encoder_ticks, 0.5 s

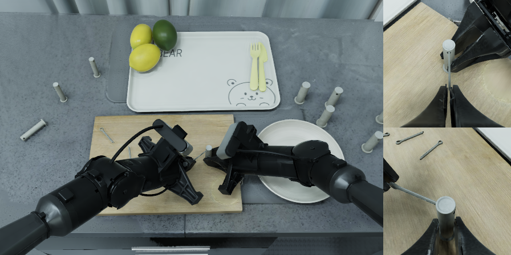R joints 24 98 -52 86 36 -115, 327 -18 38, 30 76 -58, 93 -37 0, 13. L joints -40 82 -54 -14 21 17, 292 29 81, 47 -50 -73, -73 -69 0, 2. Camera 5 11 705, 51 2 -86, 3 -100 -1
2322,3166,1456,3024,2462,742,13,1594,2985,1439,1891,2291,2243,2

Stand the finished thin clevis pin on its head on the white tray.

2324,3167,1457,3024,2462,739,0,1592,2998,1427,1894,2285,2238,0
